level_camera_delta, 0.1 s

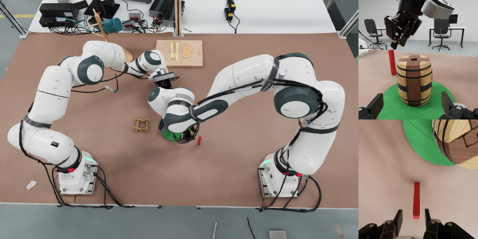R 62 996 409, 48 87 -13, 26 0 96, 39. L -56 1036 592, 28 24 -93, -96 0 -29, 90. Camera 1123, -1 90 44, 100 1 0

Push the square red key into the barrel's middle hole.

R509513500501500500501 L500500500500500500501
